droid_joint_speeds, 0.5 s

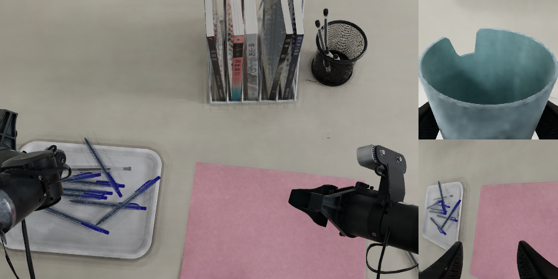R joints 6 69 -20 81 41 -50, 221 -133 134, 40 67 -62, 4 -70 -72, 47. L joints -20 88 -36 65 56 35, 285 375 130, 36 69 -63, -93 26 -24, 76. Camera 3 -4 853, 40 2 -92, 1 -100 -2

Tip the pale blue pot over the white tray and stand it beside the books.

[0.00, 0.00, 0.00, 0.00, 0.00, 0.00, 0.53, 0.01, 0.00, 0.01, 0.02, -0.01, -0.01, 0.34]
